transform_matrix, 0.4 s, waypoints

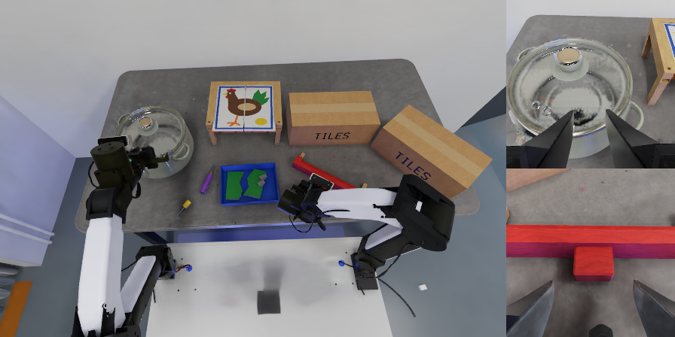R 225 -200 48, 64 -42 -65, -56 -83 -1, 64. L 277 323 260, 84 7 -53, 8 -100 0, 26. Camera -117 22 862, 47 0 -88, -3 -100 -2
right matrix: 0.530 -0.558 0.638 0.225 -0.367 -0.830 -0.420 -0.200 0.764 -0.012 -0.645 0.048; gripper: 0.064
left matrix: 0.533 0.084 0.842 0.277 0.045 -0.996 0.072 0.323 0.845 -0.001 -0.535 0.260; gripper: 0.026

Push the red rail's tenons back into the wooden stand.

right matrix: 0.531 -0.557 0.639 0.254 -0.367 -0.831 -0.419 -0.219 0.764 -0.012 -0.645 0.019; gripper: 0.065
left matrix: 0.532 0.085 0.842 0.277 0.044 -0.996 0.073 0.324 0.845 -0.001 -0.534 0.260
